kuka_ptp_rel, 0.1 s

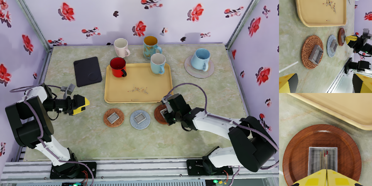R joints 35 78 30 -9 4 5, 255 -140 37, 47 25 -84, 48 -88 1, 1. L joints 23 98 57 -67 60 31, 269 262 117, 19 -86 -47, -6 -49 87, 68. Camera -158 16 955, 51 -1 -86, -2 -100 0

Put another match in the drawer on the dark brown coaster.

R: PTP_REL {A1 -0.04, A2 -0.08, A3 0.04, A4 -0.12, A5 -0.01, A6 0.00}
R: GRIP(0.0)
